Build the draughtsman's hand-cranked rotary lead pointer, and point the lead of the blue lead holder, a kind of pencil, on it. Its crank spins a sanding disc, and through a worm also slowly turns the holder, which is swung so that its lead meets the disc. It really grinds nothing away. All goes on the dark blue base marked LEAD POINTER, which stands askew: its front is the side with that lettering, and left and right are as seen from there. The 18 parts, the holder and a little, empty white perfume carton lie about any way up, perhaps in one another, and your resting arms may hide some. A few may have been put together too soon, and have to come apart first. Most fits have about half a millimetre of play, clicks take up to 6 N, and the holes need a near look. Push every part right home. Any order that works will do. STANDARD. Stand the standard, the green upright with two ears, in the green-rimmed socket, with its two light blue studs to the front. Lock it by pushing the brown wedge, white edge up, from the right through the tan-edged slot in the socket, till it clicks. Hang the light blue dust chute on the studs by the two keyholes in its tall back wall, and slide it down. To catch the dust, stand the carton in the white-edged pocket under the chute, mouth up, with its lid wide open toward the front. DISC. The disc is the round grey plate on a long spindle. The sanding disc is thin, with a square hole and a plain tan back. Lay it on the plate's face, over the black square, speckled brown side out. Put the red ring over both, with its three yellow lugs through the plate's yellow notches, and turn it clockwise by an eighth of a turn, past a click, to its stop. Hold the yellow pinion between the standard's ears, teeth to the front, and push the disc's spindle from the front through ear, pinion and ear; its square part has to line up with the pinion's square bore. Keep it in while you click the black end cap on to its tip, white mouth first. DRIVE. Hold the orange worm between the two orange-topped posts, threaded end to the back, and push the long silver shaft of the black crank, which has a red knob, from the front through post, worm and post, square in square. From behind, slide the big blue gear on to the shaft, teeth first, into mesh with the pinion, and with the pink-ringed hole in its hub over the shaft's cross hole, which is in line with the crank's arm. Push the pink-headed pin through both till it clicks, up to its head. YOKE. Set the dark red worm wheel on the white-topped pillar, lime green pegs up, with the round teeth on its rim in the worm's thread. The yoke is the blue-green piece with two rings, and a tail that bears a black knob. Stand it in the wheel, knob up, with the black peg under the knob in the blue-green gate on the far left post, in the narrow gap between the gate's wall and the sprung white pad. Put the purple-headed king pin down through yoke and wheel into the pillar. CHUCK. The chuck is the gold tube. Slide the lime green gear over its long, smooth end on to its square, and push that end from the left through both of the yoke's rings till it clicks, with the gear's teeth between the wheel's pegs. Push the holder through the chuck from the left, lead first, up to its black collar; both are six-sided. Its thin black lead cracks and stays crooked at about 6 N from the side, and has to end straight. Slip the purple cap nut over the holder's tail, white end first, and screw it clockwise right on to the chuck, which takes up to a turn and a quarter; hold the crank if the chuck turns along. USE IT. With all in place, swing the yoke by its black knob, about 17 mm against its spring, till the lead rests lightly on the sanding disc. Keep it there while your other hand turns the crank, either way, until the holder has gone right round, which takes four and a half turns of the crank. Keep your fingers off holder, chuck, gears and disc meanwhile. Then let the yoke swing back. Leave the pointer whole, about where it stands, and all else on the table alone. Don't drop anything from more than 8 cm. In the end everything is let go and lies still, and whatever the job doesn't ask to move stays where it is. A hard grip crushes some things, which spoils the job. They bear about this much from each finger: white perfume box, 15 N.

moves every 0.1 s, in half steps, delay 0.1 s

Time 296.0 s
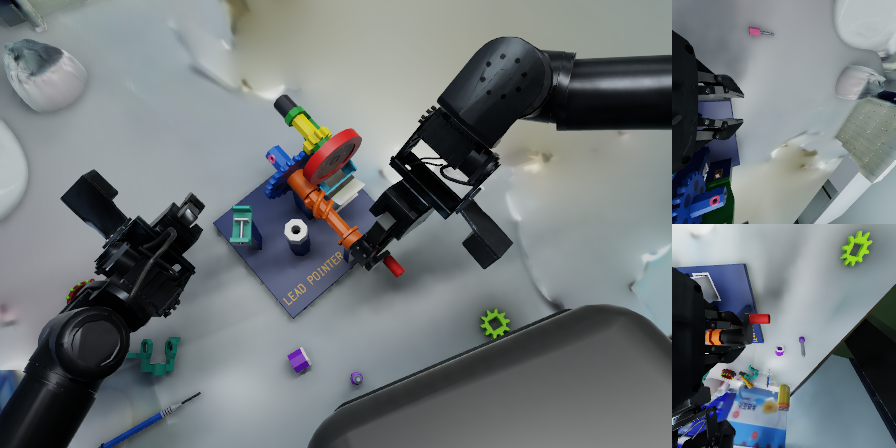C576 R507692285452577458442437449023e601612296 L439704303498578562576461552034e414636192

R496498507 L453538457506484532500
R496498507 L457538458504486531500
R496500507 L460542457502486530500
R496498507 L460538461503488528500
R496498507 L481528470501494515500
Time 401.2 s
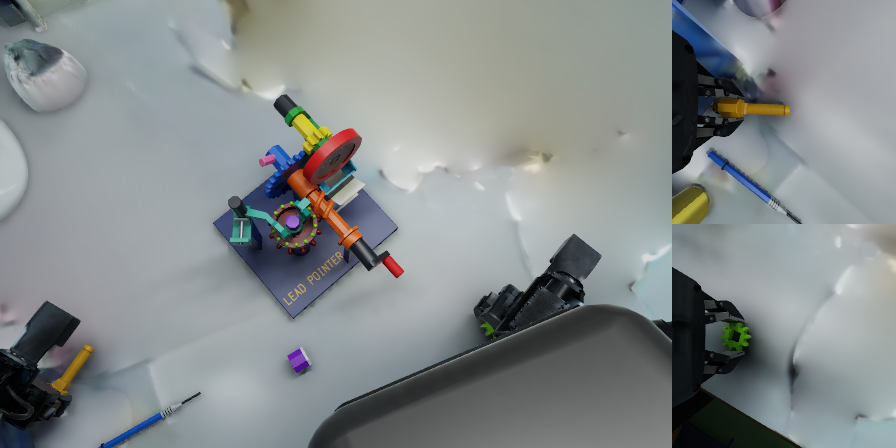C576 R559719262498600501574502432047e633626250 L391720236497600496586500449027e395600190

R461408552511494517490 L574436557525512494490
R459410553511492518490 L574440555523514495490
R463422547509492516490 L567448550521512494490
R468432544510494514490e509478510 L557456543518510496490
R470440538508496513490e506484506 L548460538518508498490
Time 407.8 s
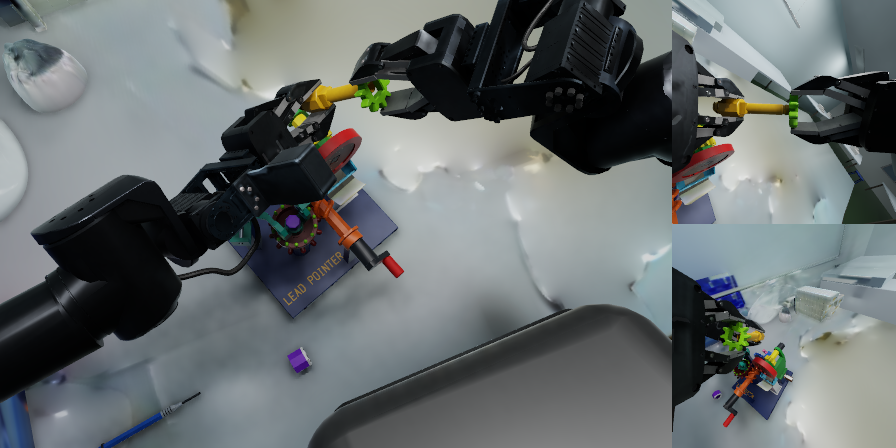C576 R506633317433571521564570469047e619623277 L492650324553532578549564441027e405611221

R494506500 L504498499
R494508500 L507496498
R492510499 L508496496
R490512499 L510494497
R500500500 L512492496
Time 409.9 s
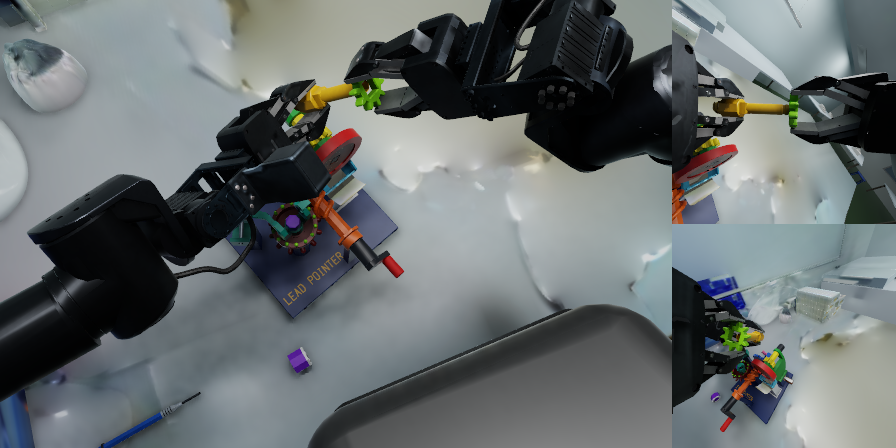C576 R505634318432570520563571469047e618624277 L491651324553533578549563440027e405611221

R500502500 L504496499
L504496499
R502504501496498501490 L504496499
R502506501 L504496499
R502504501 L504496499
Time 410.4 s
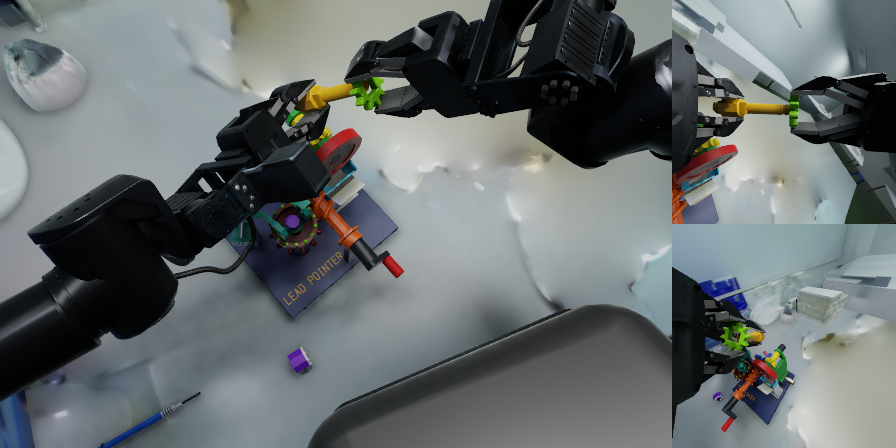C576 R505634318431570518563571469047e619623277 L491651324553532578549564440027e405611221

R503504499 L504496499
R503504499 L504496499
R502504501 L504496499
R502504501 L504496499
R503504499 L504496499
R503504499 L504496499
R502504501 L503496499
R500502500 L504496499
R500500500500498500490 L504496501
R501502503500496500490 L504496501
R501504503500496500490 L504496499
R503506503502496501490 L504496499
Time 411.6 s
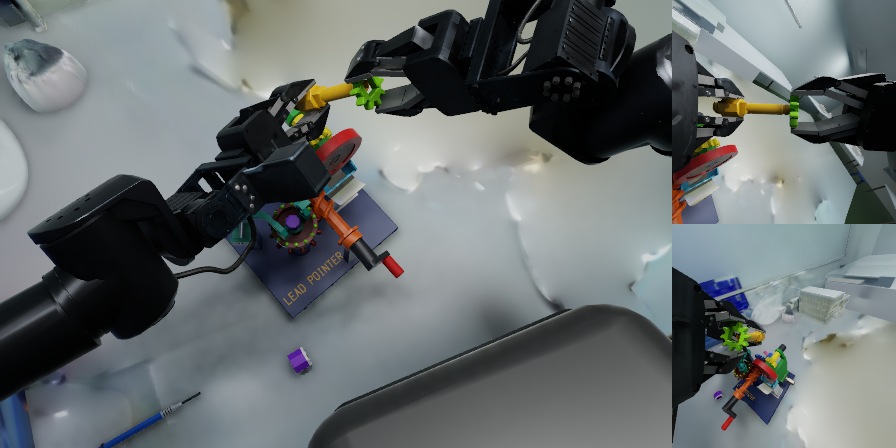C576 R505634318430570517564571470047e619623277 L491651324553532578549564441027e405611221

R504506501 L504496499
R504506501500498500490 L504496499
R503506499500496500490 L504496499
R501502498 L490510503
R502500501500496500490 L484514505
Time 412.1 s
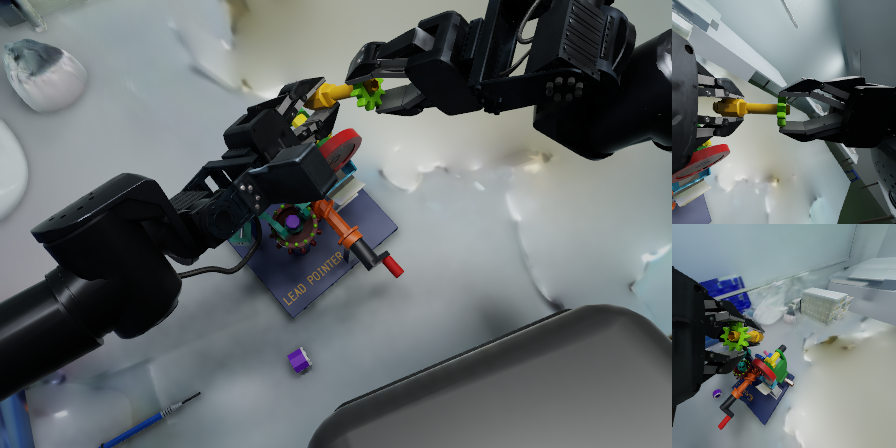C576 R505635318429569516564572473047e619623277 L494649324555530578549564440027e405611222

R501498503e494508500 L486512504
R502498505502496501490e494508500 L488508504
L493506502
R503502503500496500490 L496504501
hold
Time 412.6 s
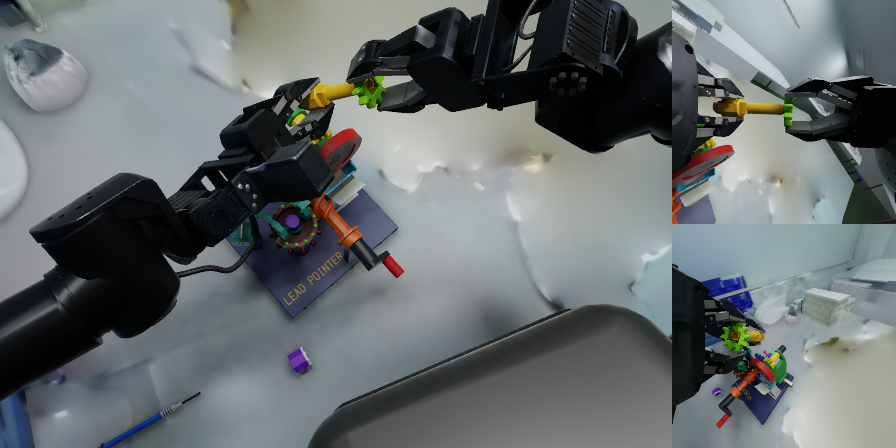C576 R505635318429569514565572476047e619623277 L492650324554532578549564440027e405611222

hold
hold
hold
R497502501
R495504502
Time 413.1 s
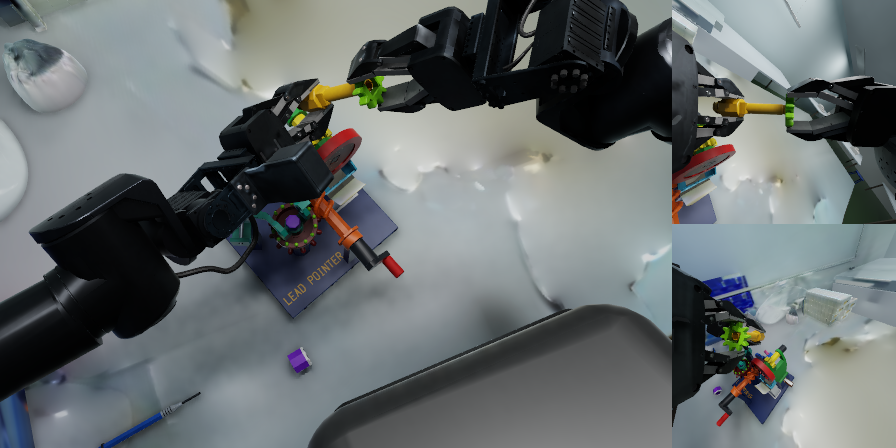C576 R506635319429569513565572476047e619624277 L492651324554532578549564440027e405611221

R493506502
R493508502
R491510501 L504496499
R493508502 L504498499
R493508502 L505498498
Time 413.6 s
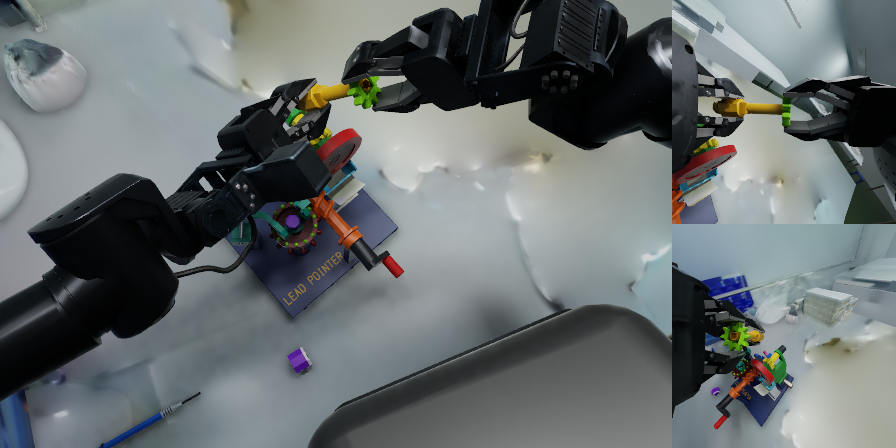C576 R504636319429569513565572476047e617624277 L491651325553532578549564440027e405611221

R493508502 L504496499
R493510502 L505496498
R495508502 L503498499
R495508502
R493508502
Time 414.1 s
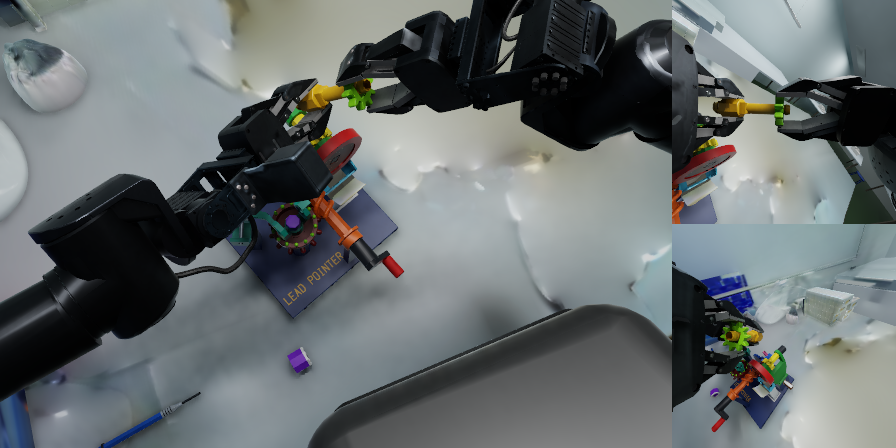C576 R502638319428569513565572477047e616625278 L492651324553532578549564441027e405611221

R492510504
R495508502
R495508502
R492508504
R492510504
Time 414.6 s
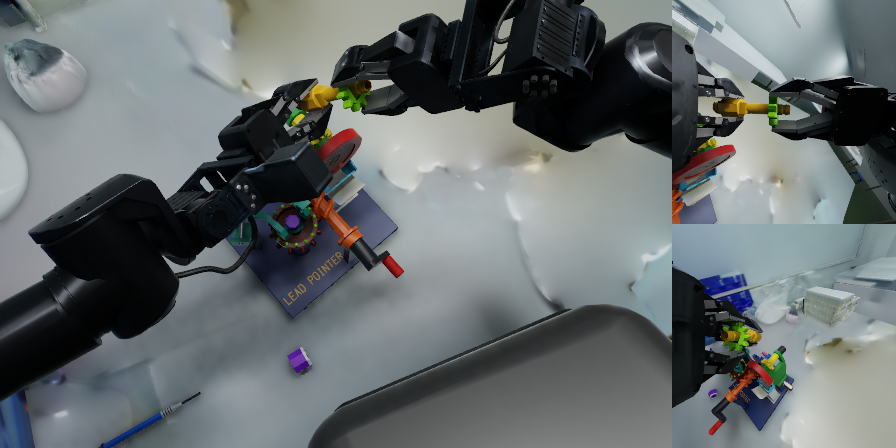C576 R501639320428569513565572476047e615626278 L492651324554532578549564440027e405611221

R495508502
R495508502
R492508504
R492510504
R495506502
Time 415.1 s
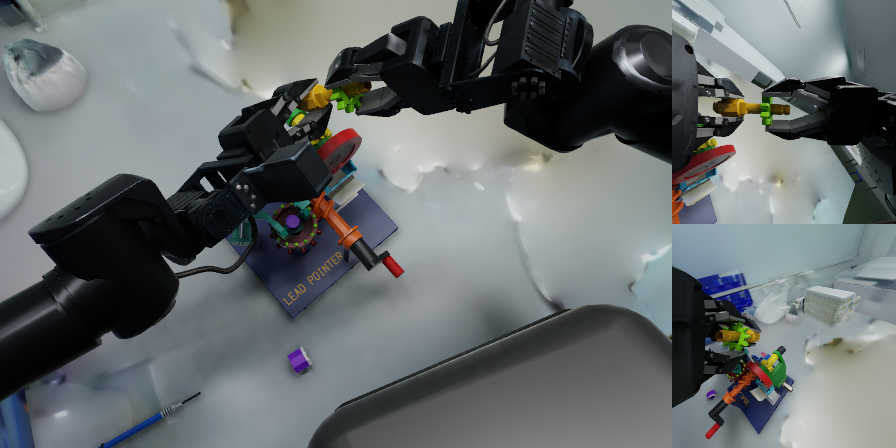C576 R499641320429569513565572476047e613627278 L492651324554532578549564440027e405611221

R495506502
R493508502
R492510504
R495508502
R495508502
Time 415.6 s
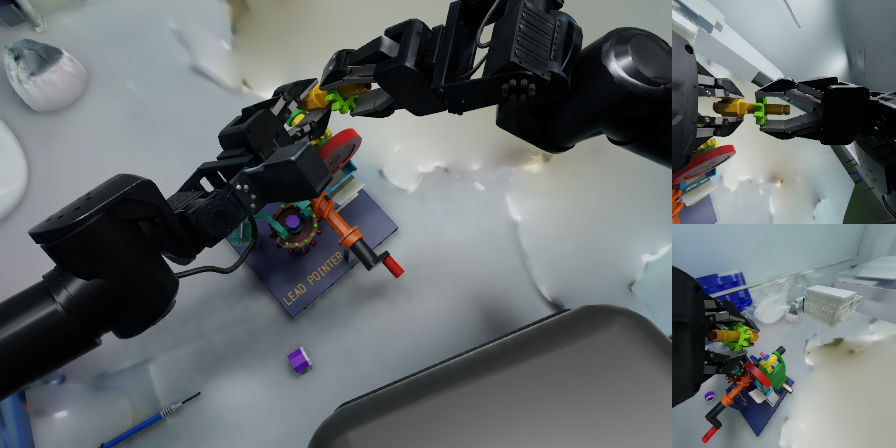C576 R498642320428569513565572476047e612628279 L492651324554532578549564440027e405611221

R493508502
R492510504
R495508502
R495508502
R493508502
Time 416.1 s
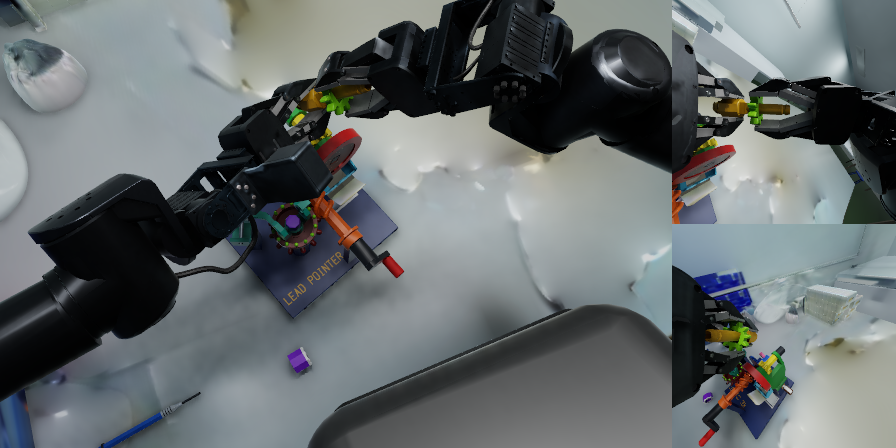C576 R497643321428569513565572476047e611629279 L492651324554532578549564440027e405611221

R492510504
R495508502
R495508502
R493510502
R492510504
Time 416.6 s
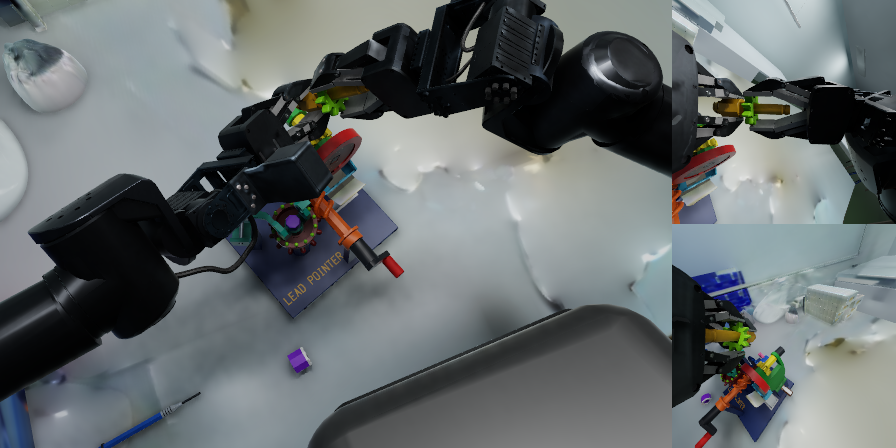C576 R495645321428569513565572476047e610629279 L492651324553532578549564440027e405611221

R495508502
R495510502 L504498499
R493512502 L504498499
R500500500 L505496498
R500500500 L508494496
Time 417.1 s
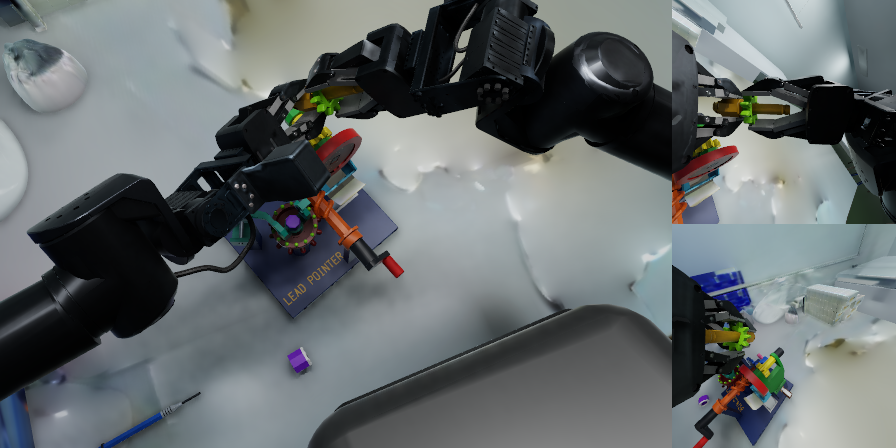C576 R494646322428568513565572477047e608630279 L491651325553533579549564441027e405611221

L508494496
L507496498
L507496498
L504496499
R497502501 L504496501
R499502502 L504496499
R499504502502502501490 L504498499
R502506501 L504498499
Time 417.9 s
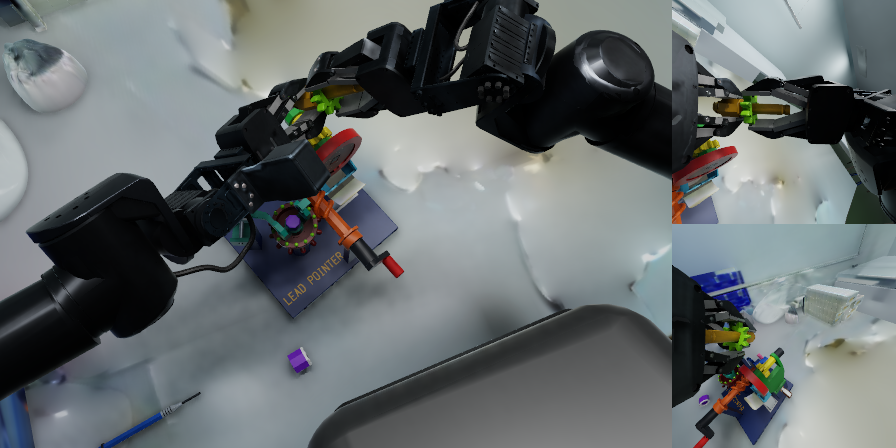C576 R494645322428569514565572477047e608630280 L491651325553532579549564441027e405611221

R503506499 L505498498
R501506496 L505498498
R499506496 L504498499
R499504497 L504498499
R497504497501500498490
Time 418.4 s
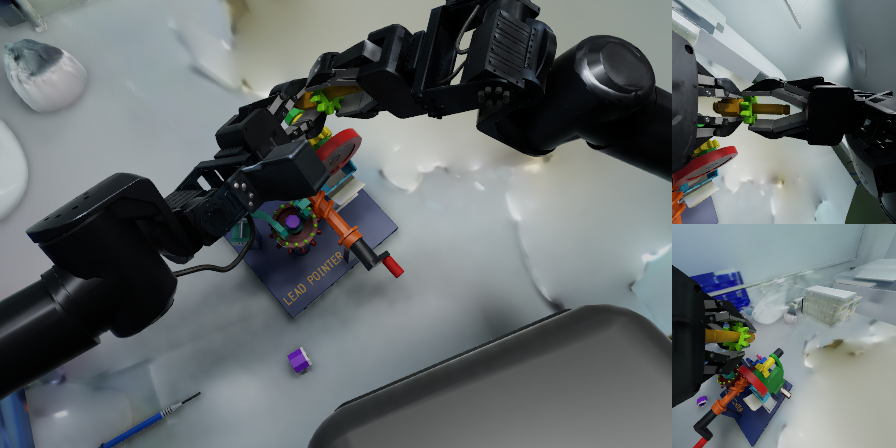C576 R494645322428568515564573477047e609630279 L491651325553532578549564441027e405611221

R498504499
R497504501
R498504499500502500490
R499506497
R499506497
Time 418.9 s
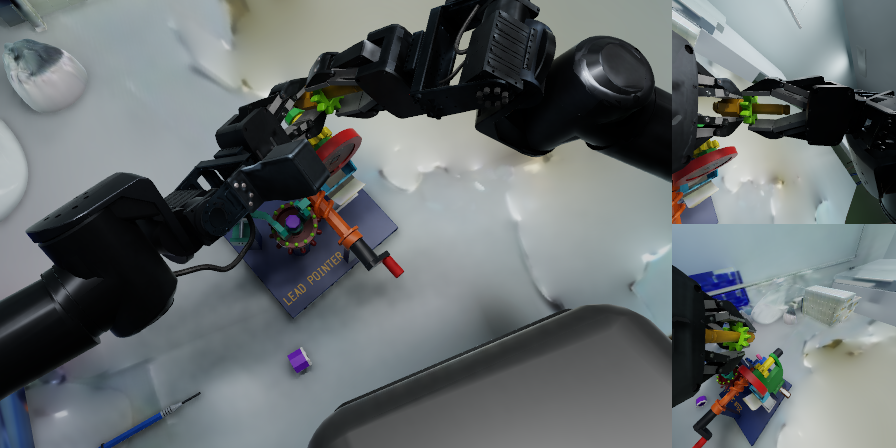C576 R494645322429568516565573477047e609630279 L491651325553532579549564441027e405611221

R499506497
R499506497
R499506497
R499506497
R499506497
R499506497
R499506497
R498504499497502501490 L504498499
R500500500496504501490 L504496501
R500502500496506501490 L504496501
R500502500495506502490 L504498501
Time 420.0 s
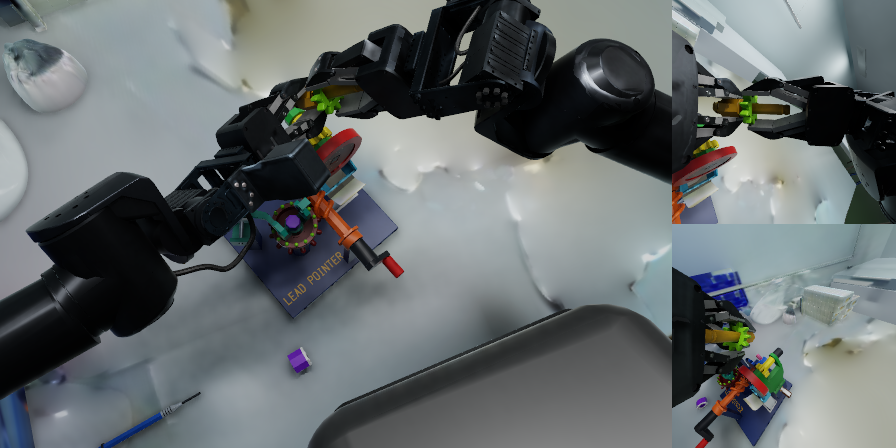C576 R494645322429568516564573475047e608630279 L491651325553532578549564441027e405611221

R501506498495506502490
R501506498494506500490
R499506497494504500490
R498504495496504501490 L493504502
R497502497495506502490 L491504501
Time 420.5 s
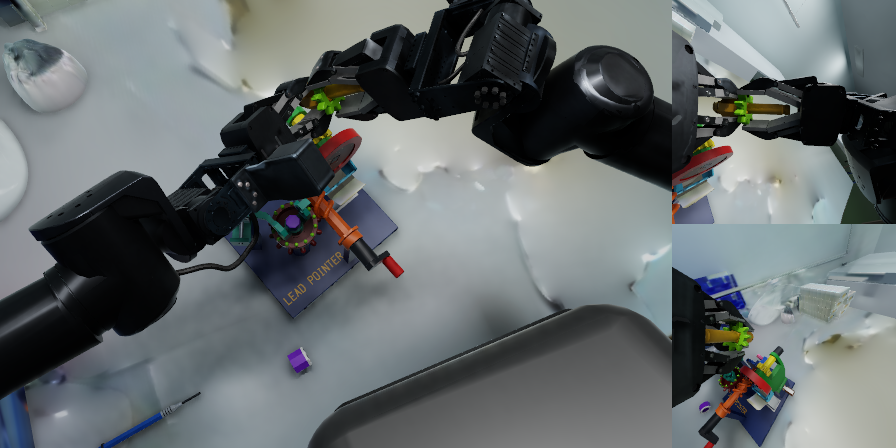C576 R494645322429568517562572468047e608632278 L493650325554531578549564440027e405611222

R497500497495506502490 L493504502
R496500499493504502490 L493504502
R498498499494504500490 L493502502
R498500499495506502490 L495502502
R498500499495506502490 L495502502
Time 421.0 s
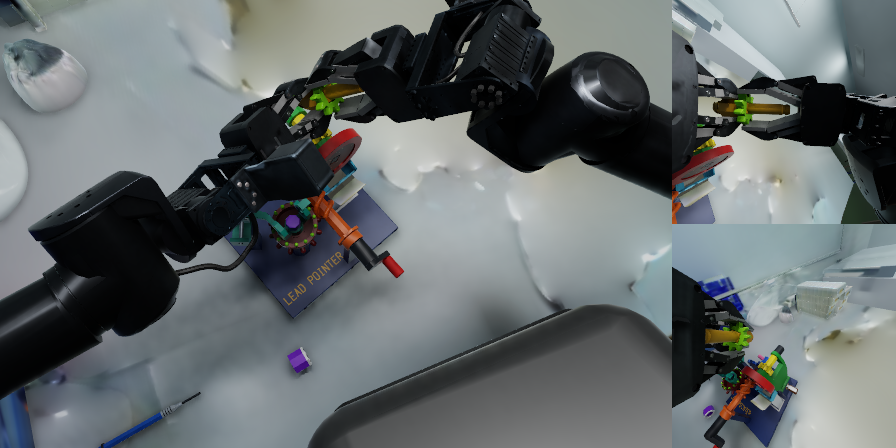C576 R494645322429569517560571463047e607633277 L492650325554532578549563440027e405611222

L495502502
L496502501
L496502501
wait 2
R498502499
R496504501
R493506502
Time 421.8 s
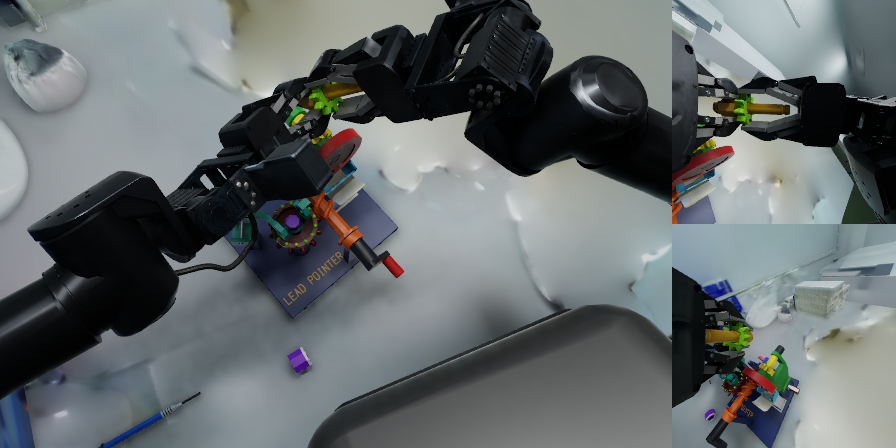C576 R494645322429568517558571460047e607634277 L492650325554532578549563440027e405611222

R495506502
R497504501
L504498501
L504498499
L504498499
L504498499
L504498499
L504498499
L503496499
L503496499
L503498499
R498502499500500500514
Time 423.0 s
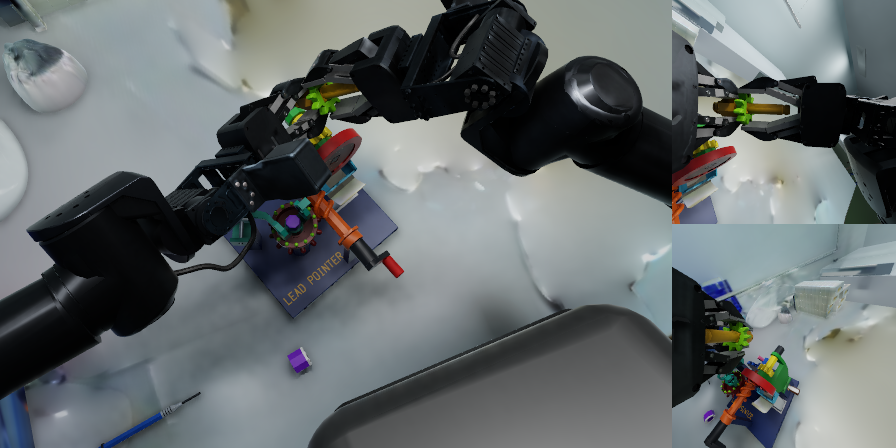C576 R493646322429568517558571460047e606634277 L491651325553532578549564440027e405611222

R498504499500500500512
R500502500500500500509
L501504498
R515482499 L501504498
R532466494 L501504498
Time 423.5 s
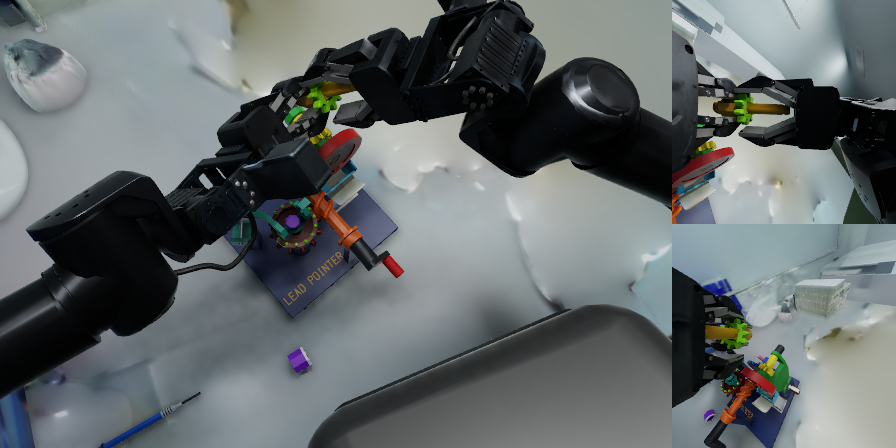C576 R493646322429569517559570460057e607634277 L492650325554531578549564441027e405611222

R542458495 L498504499
R544458496 L498504499
R542458495
R542458495
R542460495
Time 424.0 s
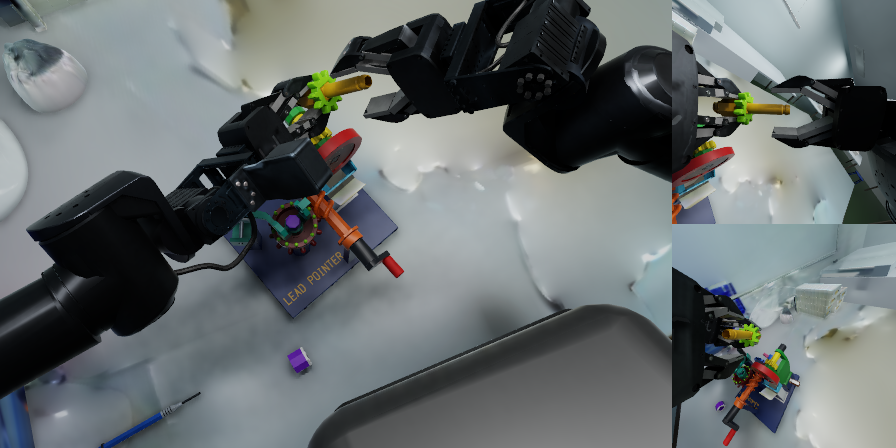C576 R503636319429568516559571460057e615629275 L492650325554531578549564441027e405611222

R544460496
R528474499
R510490501
hold
hold
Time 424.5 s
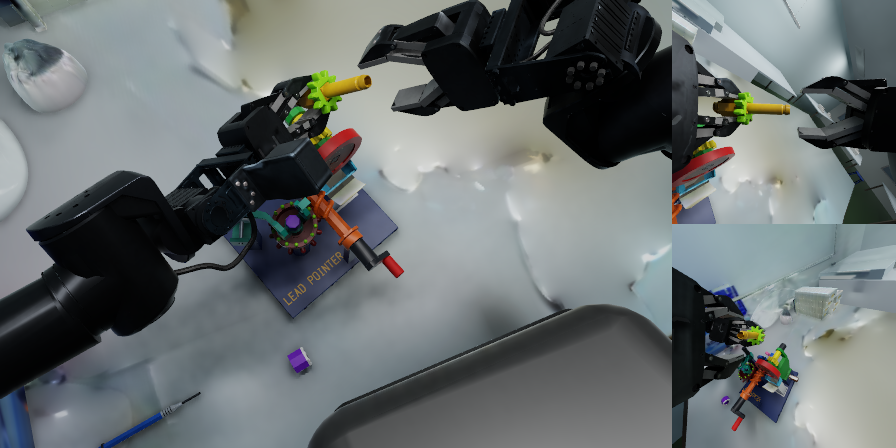C576 R509631318429568517558571460057e620626274 L492650325554532578549564441027e405610221

hold
R502496501
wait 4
R504506489508498501479 L493500489493498502490
R510514478515496501479 L486498478486496504490
R517528457523492500485 L477488461477492507490
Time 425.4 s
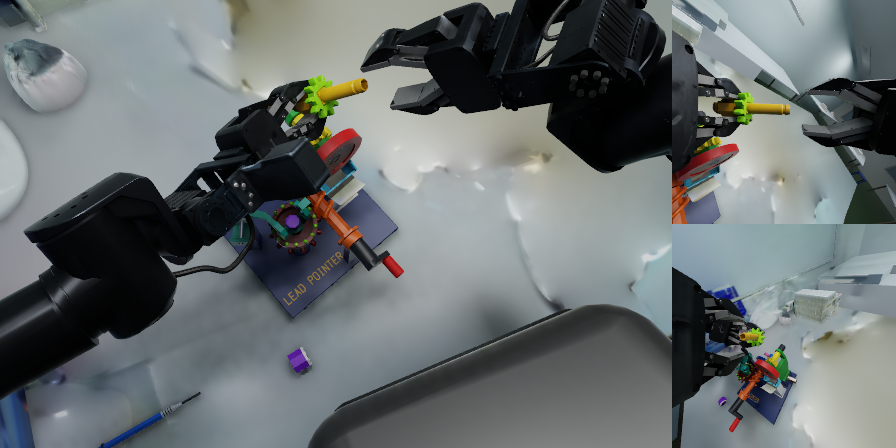C576 R509632317428567520558573465040e623624271 L490652323552538577549560437027e404609221

R522536446530490500500 L471484448470490509490
R523550438528488499500 L471482448471490509490
R524558441526490498500e554474436 L472486452473490510490
R519548456514494496500e533486454 L482488471483494507490
R517550457511494498500 L483492475485496506490
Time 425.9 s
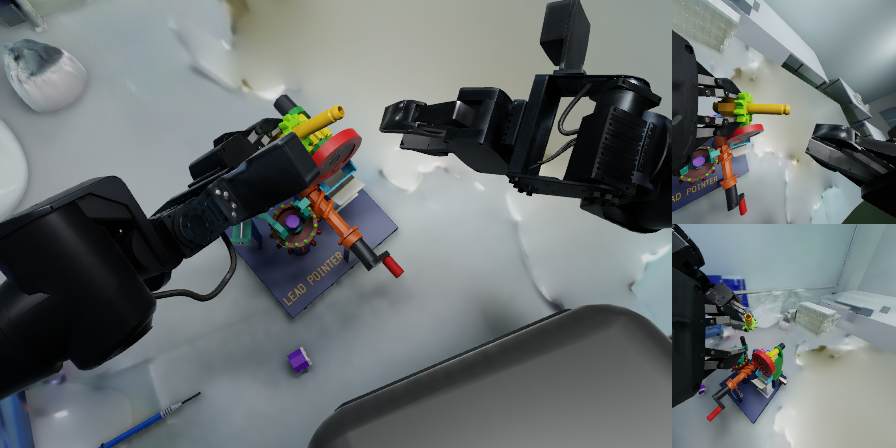C576 R514640307426560531559580488037e634619260 L483652311541560568552546428027e401602218

R517550457523492500500 L477504463478492507490
R516556453516492497500 L479500468483494507490
R516560453513492498500 L482502471484494505490
R517562457519492500500 L478512465479492506490
R517564455515494499500e511502449 L479510470481494506490
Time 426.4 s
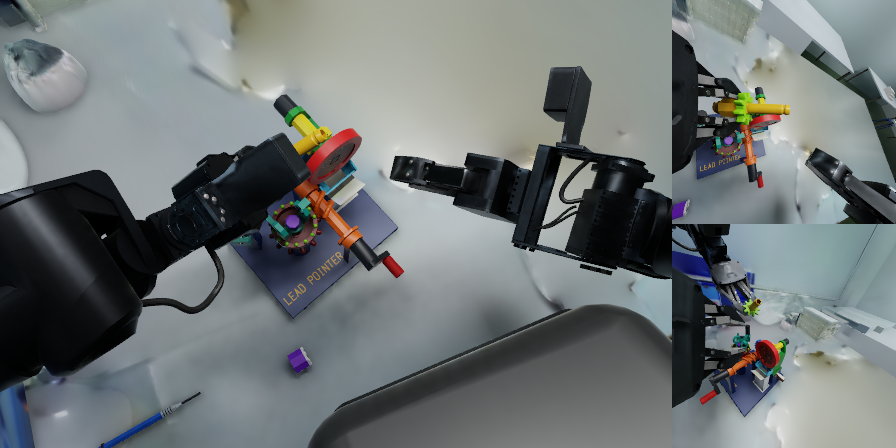C576 R517650298423552538559581508037e640615250 L477655301534575557554534423027e400599218

R517568455513494498500e505512447 L481512470480494508490
R515570456515494499500 L479516468478492507490e506504513
R516568459513496498500 L481516470481492506490e505506510
R515568461513496500500 L479522468479492506490
R515570463515496501500 L478528465477492507490
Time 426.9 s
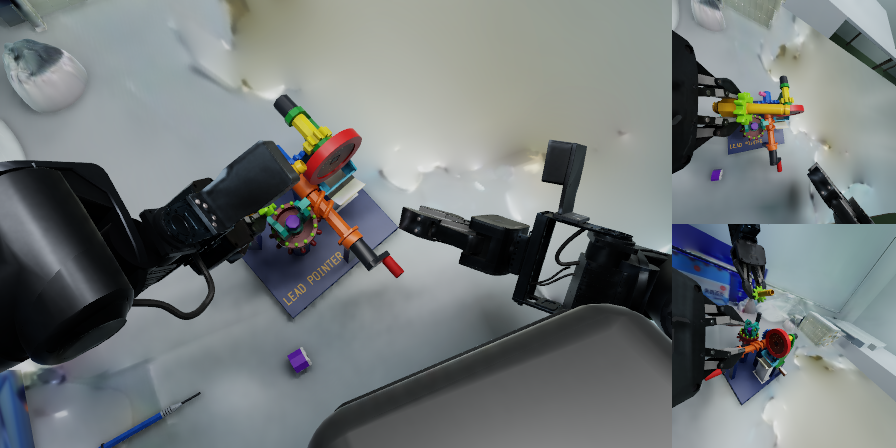C576 R521665289421545542558577526037e642616239 L471660291525587542558522421027e401598220

R514568465513496500500 L479526470479492506490
R512568466511496499500 L481530470479492506490
R513568468513496500500 L478538465477492507490e504486514
R510566470513496500500 L480538466478494507490e503480516
R510564472513496500500e479528451 L476538471480494508490
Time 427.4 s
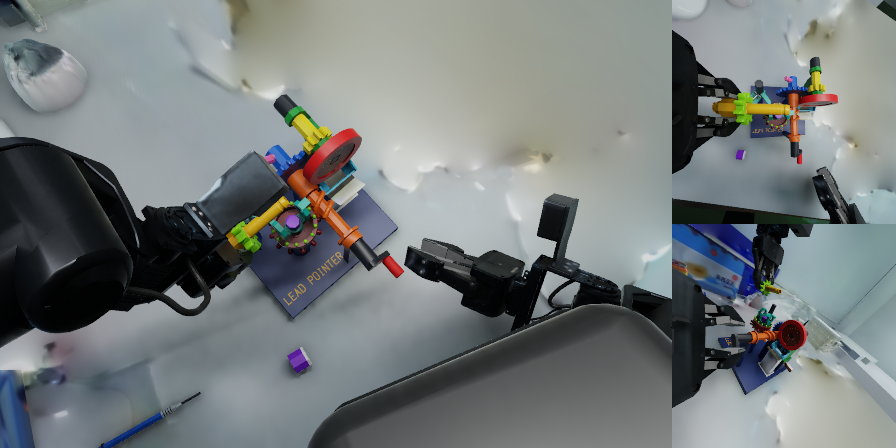C576 R524681281419538544556572540037e639621229 L465669281518595524563508423027e402598223

R508556475510498501500e478526452 L480538472481494506490
R510550478508500501500 L484534473484494505490
R506540481508498501500 L488528479486496504490e504484514
R505528487 L492520487490496503490e502476513
R501514496 L496516494492498506490
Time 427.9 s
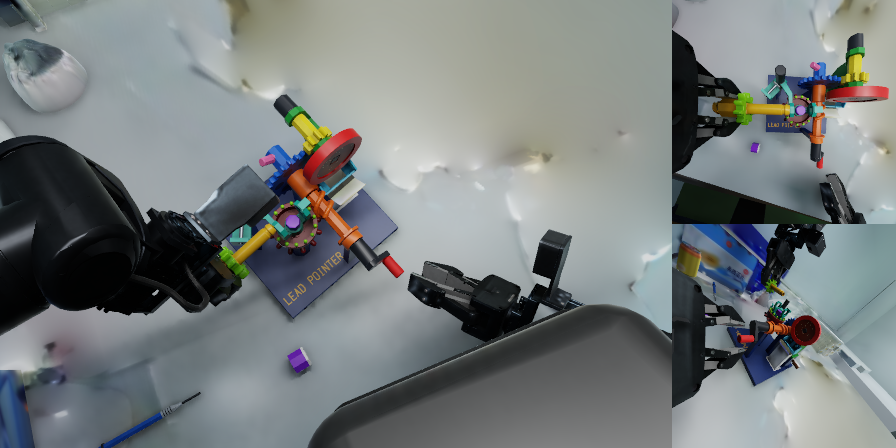C576 R526693276418534546555569548037e635626220 L461677274513599510567499425027e403597226

L503518499492498504490
L506518500493498502490
L503514499493498502490e510484520
L503512499495498502490e509478522
L499510502497500503490
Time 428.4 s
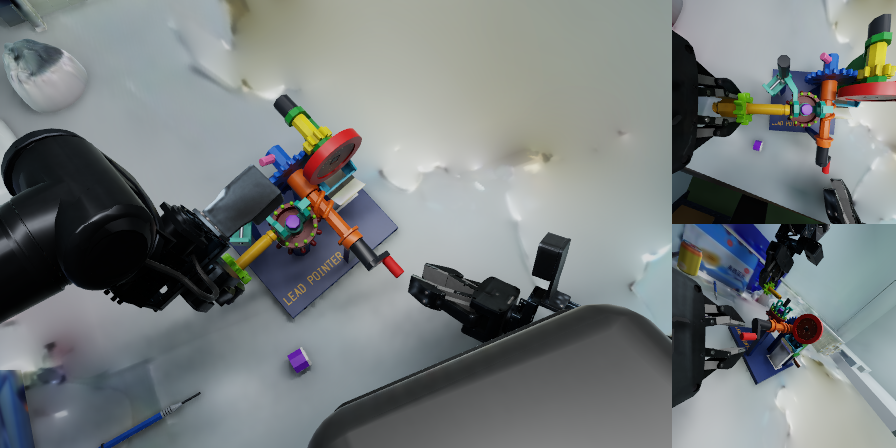C576 R526694276418534546555569548037e634627220 L461681273510599503569495427027e405595230

L501510503495500502490
L504510501495498502490
L503508499
L503504499e503486510
Le504484508
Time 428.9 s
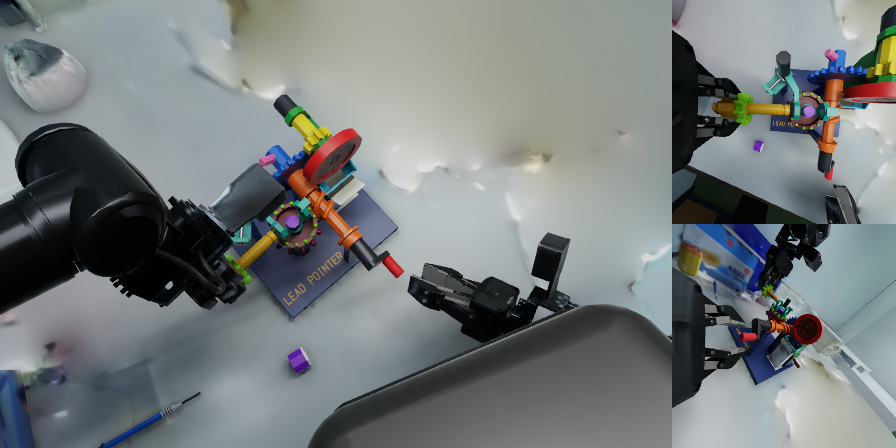C576 R526694276418533546555569548036e634627220 L461684273509600500570494429027e407594233

hold
hold
hold
hold
hold
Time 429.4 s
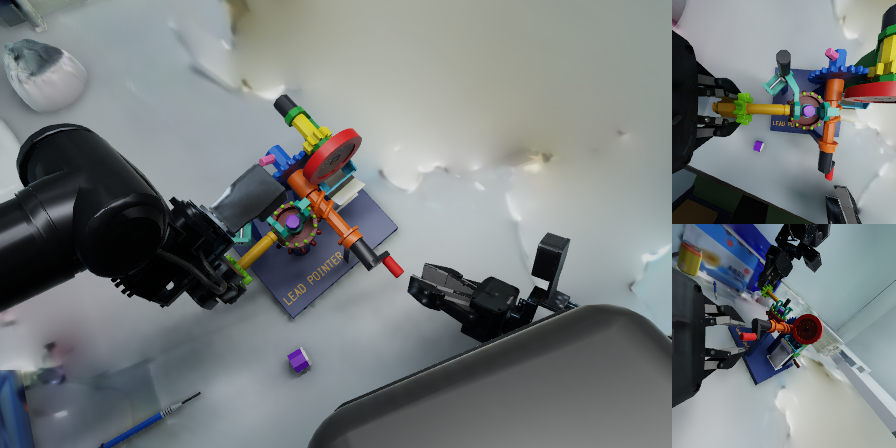C576 R526694276418533546555569548036e634627220 L461684273508600500570494428027e407592234

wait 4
L499502502496500499490
L499502502494500500490
L499502508
L504500508
L504500508e506484513
L503500510e508480513
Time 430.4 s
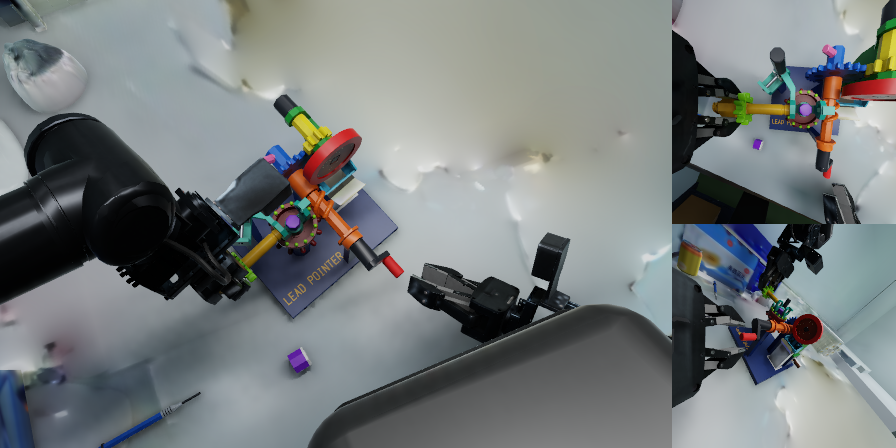C576 R526694276418533546555569548036e634627220 L463684274509600497569492428027e408592236

L503500510
L503500510
L505500510
L505500510
L505500510
